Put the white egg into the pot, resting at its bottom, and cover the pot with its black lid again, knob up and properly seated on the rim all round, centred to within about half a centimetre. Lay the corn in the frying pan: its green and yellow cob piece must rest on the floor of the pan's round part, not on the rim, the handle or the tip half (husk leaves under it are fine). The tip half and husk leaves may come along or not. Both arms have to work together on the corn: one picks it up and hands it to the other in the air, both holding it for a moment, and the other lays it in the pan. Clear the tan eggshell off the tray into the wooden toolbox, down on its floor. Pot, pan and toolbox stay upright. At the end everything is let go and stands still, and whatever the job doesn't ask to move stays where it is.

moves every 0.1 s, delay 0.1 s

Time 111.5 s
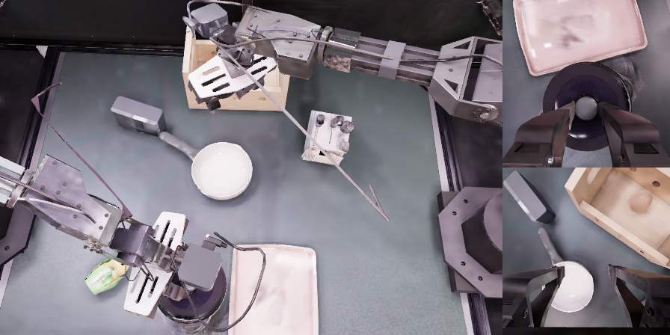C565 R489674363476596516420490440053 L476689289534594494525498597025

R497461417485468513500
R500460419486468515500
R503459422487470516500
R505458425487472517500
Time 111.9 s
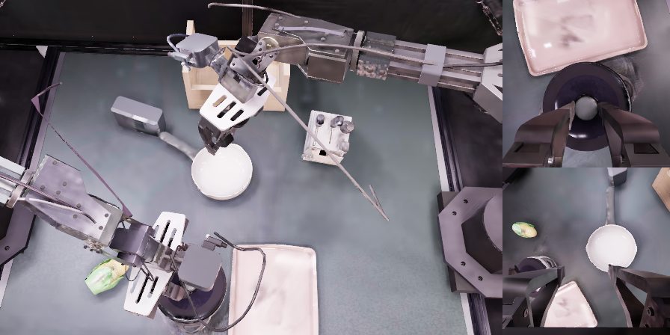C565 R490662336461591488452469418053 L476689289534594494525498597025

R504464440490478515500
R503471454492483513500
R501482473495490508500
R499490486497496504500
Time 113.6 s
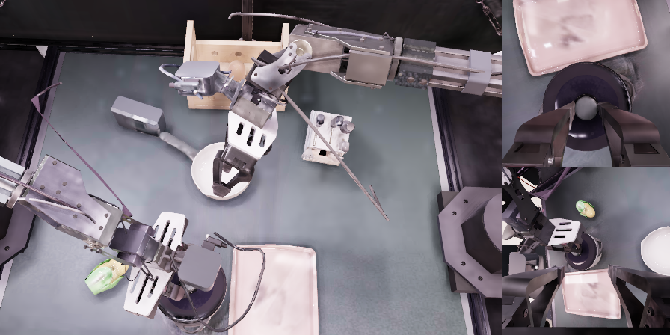C565 R491650316452580465484453413053 L476689289534594494524498597029

L500497500500500500520
L501497499
L503488499499500496500
L506477498498500493500
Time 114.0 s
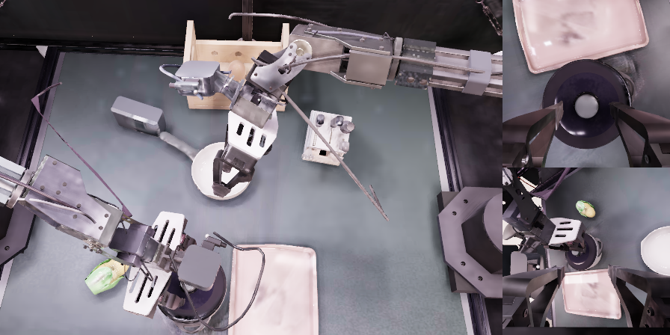C565 R491650316452580465484453413053 L475690289533594494524498597052

L497471492497498494500
L487470486497496496500
L465484478498489503500
L448497473499484508500
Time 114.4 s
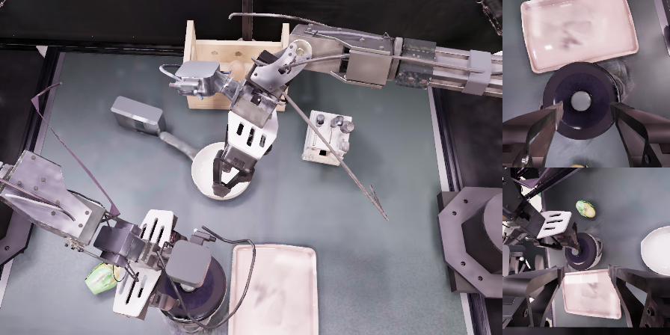C565 R491650316452580465484453413053 L472683286536593494518500598052

L436507477504479510500
L432512484507475509500
L437512496511473504500
L442510506513472499500
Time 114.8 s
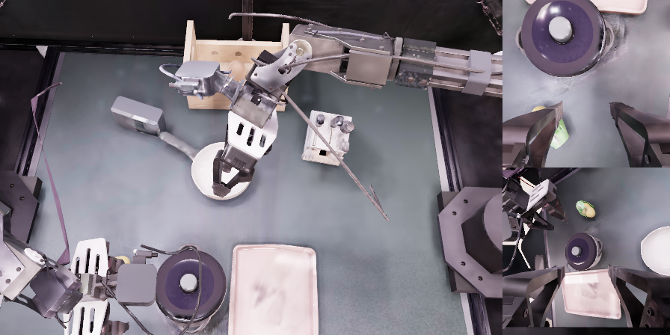C565 R491650316452580465484453413053 L450687279524597507486496599052

L453505514514472490500
L461502519514473484500
L474501521512476478500
L483502523510479474500
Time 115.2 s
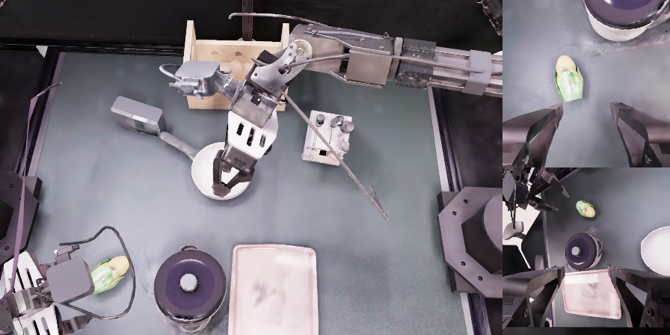C565 R491650316452580465484453413053 L433690283528591531448487585052

L496506518506486478500
L505511513504492484500
L507508509502497491500
L504504505502500496500
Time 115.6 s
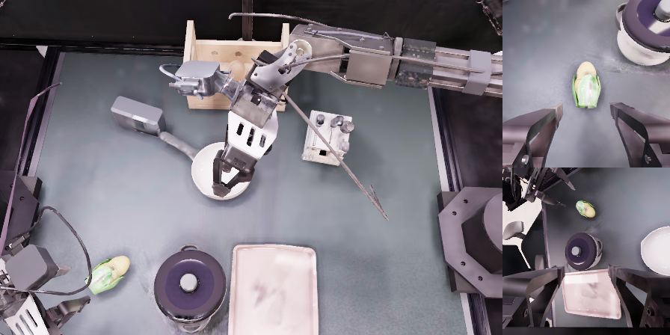C565 R491650316452580465484453413053 L432692288542581542431498573052

L502501502
hold
hold
hold
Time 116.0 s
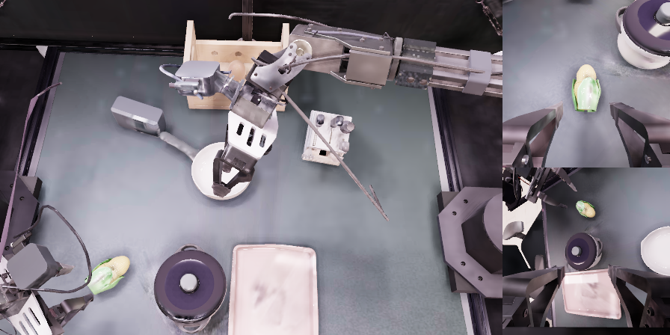C565 R491650316452580465484453413053 L433693289544579542431500573052

hold
hold
hold
hold
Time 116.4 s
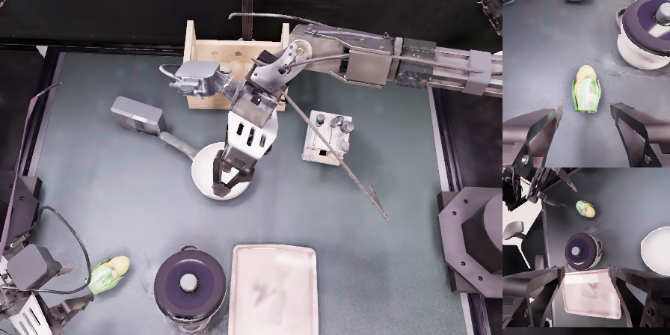C565 R491650316452580465484453413053 L433693289544579543432499573052

hold
L502510505
L505521509501499501500
L507525510
L508524510
L507521508
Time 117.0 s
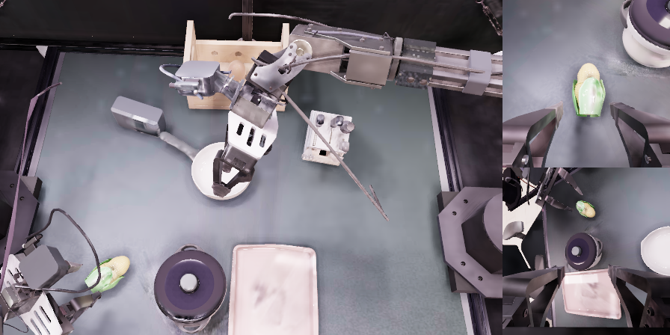C565 R491650316452580465484453413053 L434700291544579544431498573052

L506518508
L506513505
L506509502499500500500
L504505502
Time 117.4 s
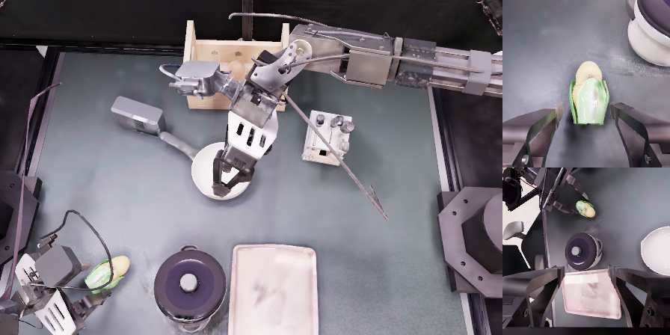C565 R491650316452580465484453413053 L436705293544579544432498573052

L503502501
L501501502
L501501502
L501500502
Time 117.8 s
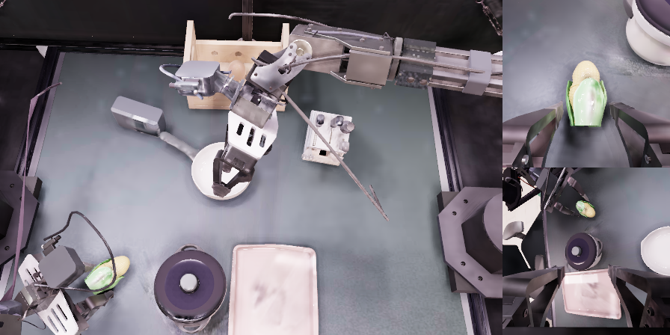C565 R491650316452580465484453413053 L437706293544579543432498574052

L501500502
L501499501499499500481
L500499500499499500481
L500500500499500500489
L500499499500500500491
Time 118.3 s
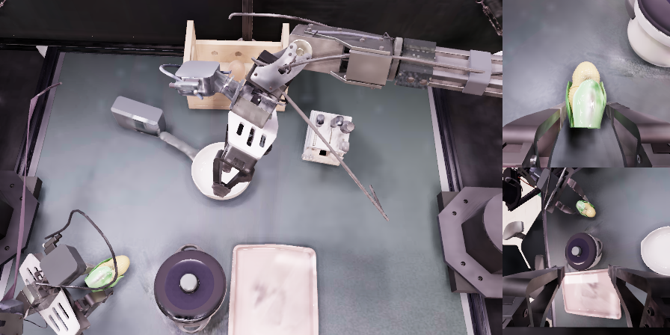C565 R491650316452580465484453413053 L437706293544579543432498573044

L500499499500500500491
L500500500500500500491
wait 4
R491497501 L501489498499500499490
R482494503 L503479497
R478499502 L513465502504505499490
R478504500 L523455507510510499490
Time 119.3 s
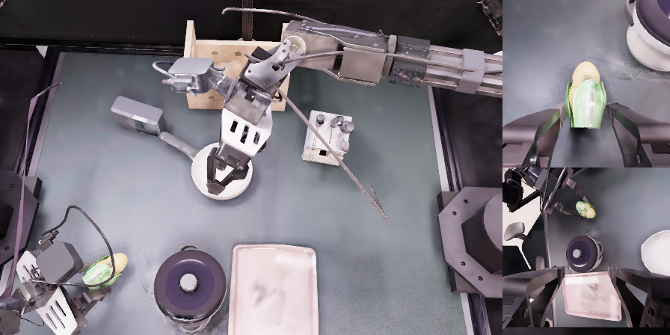C565 R489649316452580465484453413053 L437702294544579543432498574044

R485505500 L537453516520515499490
R491502501 L547455521528519499490
R495500501 L551457523533519499490
R496501501 L553457523534519499490
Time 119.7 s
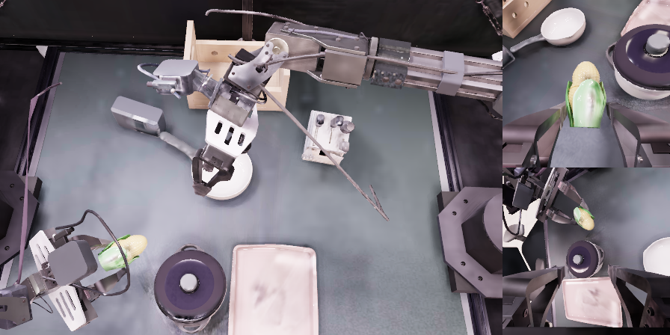C565 R485649316452580465485453413053 L449687301553566553448475582044

R497501502 L551458523535517500490
R496500502 L550459522536515501490
R497501501 L546460519535513502490
L543461517534512502490
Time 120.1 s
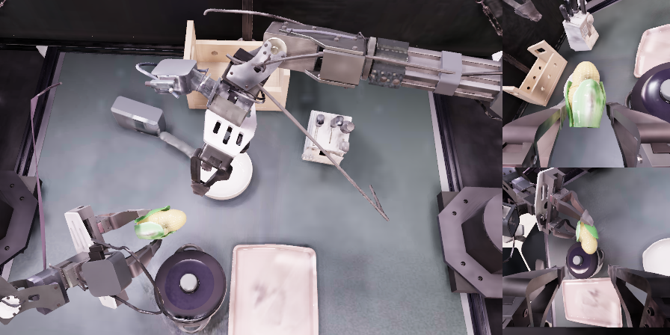C565 R484650316452580465484453413053 L465673311563542565466439572044

L534467513527509501490
L525473509521506500490
L515483502511504499490
L509491498504502498490
